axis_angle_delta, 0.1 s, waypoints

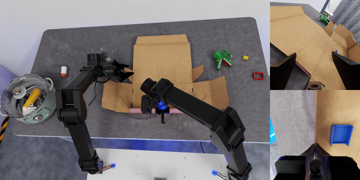R 266 -5 76, 3 -2 -100, 100 0 3, 2. L 469 165 97, 25 -90 -36, -79 -40 47, 80. Camera -13 2 944, 40 14 -91, 4 -99 -13

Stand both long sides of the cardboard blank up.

right position: 0.1 0.1 -0.2; rotation: -0.07 0.10 -0.99 0.8; gripper: 0.0
left position: -3.8 0.1 1.2; rotation: -0.02 -0.43 -0.90 4.2; gripper: 8.0
